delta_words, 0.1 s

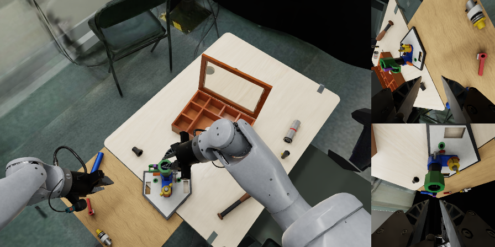R -64 750 268, -71 71 -2, 3 1 -100, 21. L -249 799 215, 49 85 20, -80 53 -28, 41. Camera 902, 0 88 47, 100 0 0

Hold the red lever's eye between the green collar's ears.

R right 0 open 1 L left 23 down 5 near 13 tipnear 4 tipleft 9 close 1
